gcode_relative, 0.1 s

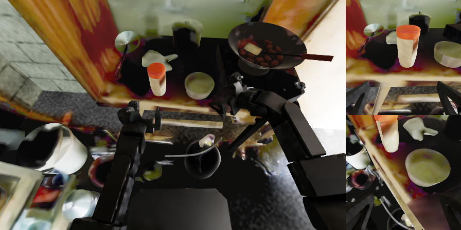R 580 -150 134, 57 62 -54, 74 -68 1, 99. L 531 136 131, 96 -11 -26, -11 -99 0, 99. Base. Camera 218 27 618, 50 0 -87, 0 -100 -1

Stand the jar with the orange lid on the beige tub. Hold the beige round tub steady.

M100 (base) 4.9 -1.2 0.0
